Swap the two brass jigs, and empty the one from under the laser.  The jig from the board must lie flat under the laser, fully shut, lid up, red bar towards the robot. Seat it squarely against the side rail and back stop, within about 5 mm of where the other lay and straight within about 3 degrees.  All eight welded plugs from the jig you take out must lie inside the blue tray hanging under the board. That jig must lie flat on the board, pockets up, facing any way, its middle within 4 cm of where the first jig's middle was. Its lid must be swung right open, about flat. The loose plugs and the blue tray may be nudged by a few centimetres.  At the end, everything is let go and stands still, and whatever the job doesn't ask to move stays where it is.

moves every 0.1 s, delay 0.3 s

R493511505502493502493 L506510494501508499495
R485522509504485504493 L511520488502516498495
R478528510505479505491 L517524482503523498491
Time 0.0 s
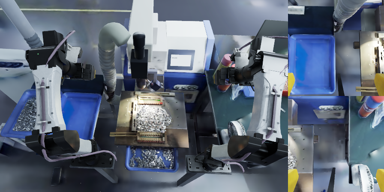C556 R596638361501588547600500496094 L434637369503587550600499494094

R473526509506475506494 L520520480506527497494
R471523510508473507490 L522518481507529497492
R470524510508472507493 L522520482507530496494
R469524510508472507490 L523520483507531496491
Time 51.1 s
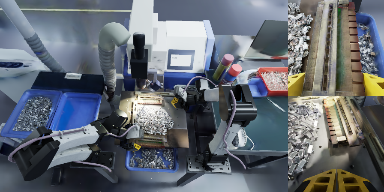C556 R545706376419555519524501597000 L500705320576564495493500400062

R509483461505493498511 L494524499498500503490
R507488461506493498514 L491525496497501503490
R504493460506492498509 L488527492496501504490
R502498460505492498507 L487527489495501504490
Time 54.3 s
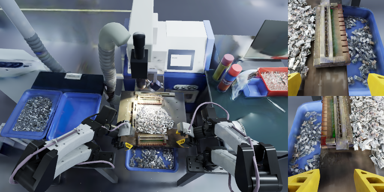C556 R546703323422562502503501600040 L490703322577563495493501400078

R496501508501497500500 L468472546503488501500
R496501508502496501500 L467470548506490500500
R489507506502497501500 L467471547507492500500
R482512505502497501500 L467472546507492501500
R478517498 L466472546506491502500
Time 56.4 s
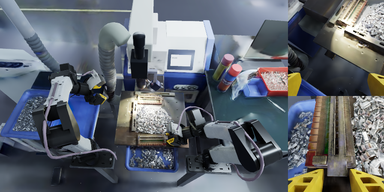C556 R535712325422563498499501600030 L451675372562571532546500411078

R500499501500500500486
R500500500500500500493
hold
hold
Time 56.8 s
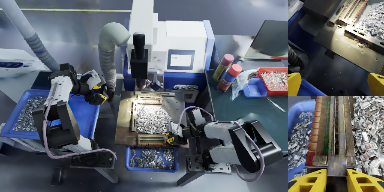C556 R535712325422562498499501600021 L451675372562572532546500411078

hold
R500492500500500500507
R499485500
R496474502
R492466506
R483452508502499502500
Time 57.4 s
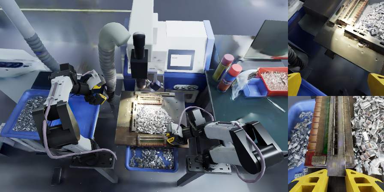C556 R535711325422563498499501600019 L451675372562572532546500411078

R476442509502499503500
R466434510503500504500
R460433510502501504500
R459441509500503499500
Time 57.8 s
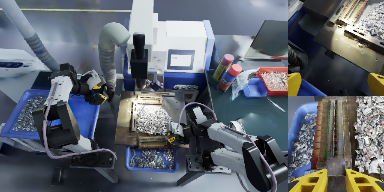C556 R535704323426567497498503600019 L451675372562572532546500411078

R459450508500504494500
R472467509500505494500
R484479510500506498500
R493486510500505501500
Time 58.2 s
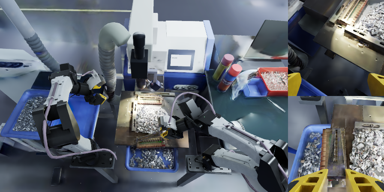C556 R523687324427568495494500600019 L451675372562572532546500411078

R494487508501504502500
R494487508501503502500
R494488508501503502500
R494488506
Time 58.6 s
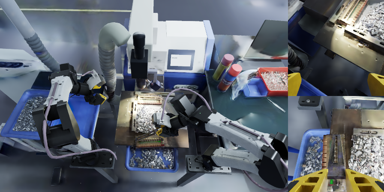C556 R519683324430572496496502600019 L451675372562572532546500411078

R495489504502500502500
R496491502502499502500
R497494500
R498498498
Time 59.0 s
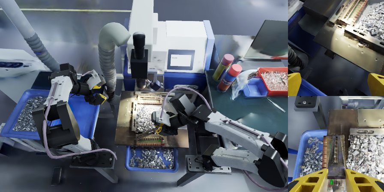C556 R519682326431572498500502600019 L451675372562572532546500411078

R499498498
R499498499
R499498499
R499499499
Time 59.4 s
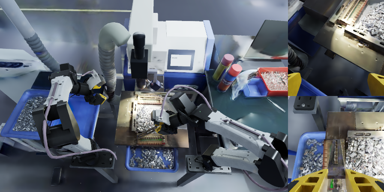C556 R518681326430572499500501600019 L451675372562572532546500411078

hold
R489494499500499495500
R479488499500499489500
R472487500501500485500
R472491504501503482500
R473495506502506482500
R473497507502506482500
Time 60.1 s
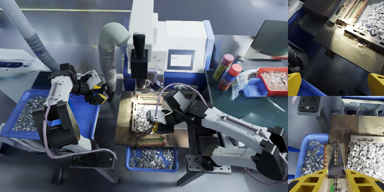C556 R513677325435576496495501600019 L451675372562572532546500411078

R475500508503506482500
R475502508503506483500
R476504508504506484500
R477505507504506484500
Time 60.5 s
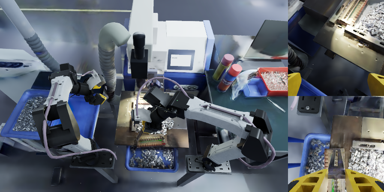C556 R503673325451587494493503600019 L451675372562572532546500411078

R478507507504505484500
R478509507504505484500
R480511507504504485500
R481513506505504485500
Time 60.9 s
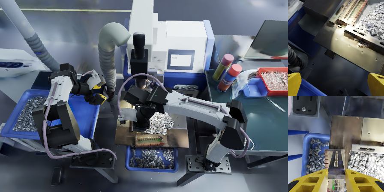C556 R493673325466594495495503600019 L451675372562572532546500411078

R476518506505504487500
R470524506504503489500
R463536506504503492500
R461546505504503493500
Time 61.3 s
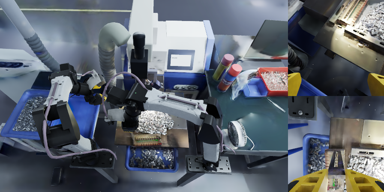C556 R485673325479598496496504600019 L451675372562572532546500411078

R465558506504503492500
R469567507504503491500
R480576508504503490500
R489581508504504489500
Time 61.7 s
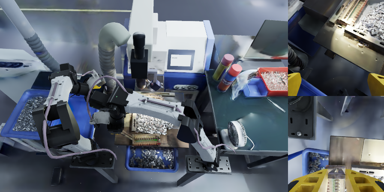C556 R469679324479598496496503600019 L451675372562572532546500411078

R501583508503504488500
R510584508503503487500
R518567507503503487500
R523549506503502487500
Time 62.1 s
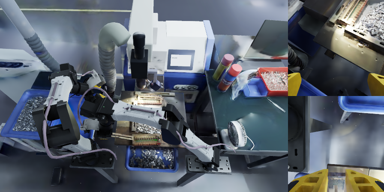C556 R456695324476597496496503600019 L451675372562572532546500411078

R525536506504502487500
R523531507504502488500
R523528507504502488525
R523526507504502488525
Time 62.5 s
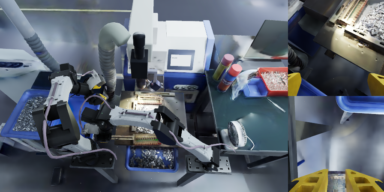C556 R453706324477597496497503600019 L451675372562572532546500411078

R527505509503501494515
R531486512503501499500
R533465514503501505505
R527442519504501512500
